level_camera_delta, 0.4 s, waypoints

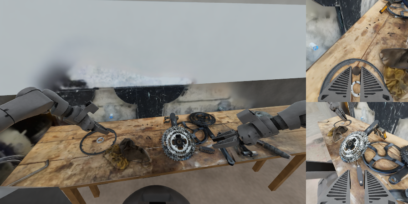R 312 486 430, -70 68 22, 40 12 91, 41. L -285 522 552, 43 83 36, 65 -1 -76, 24. Base. Camera 570, 0 50 86, 100 0 0

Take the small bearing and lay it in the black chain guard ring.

R518507494506493494501 L501508501499500503494 B500500500
